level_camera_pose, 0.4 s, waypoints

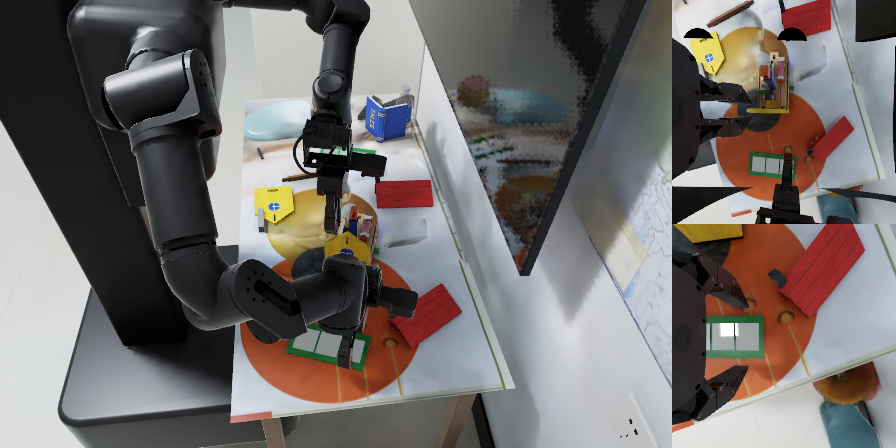R 36 1024 616, -1 100 0, -26 -1 -97, 108. L -7 862 844, -1 100 0, -20 0 -98, 23. Camera 1032, 0 71 70, 100 0 0
R509756404499600500474499403108 L498715461499600500480500402023

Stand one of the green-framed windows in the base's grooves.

R509760404499600500474499403107 L498715461500600500480500402024
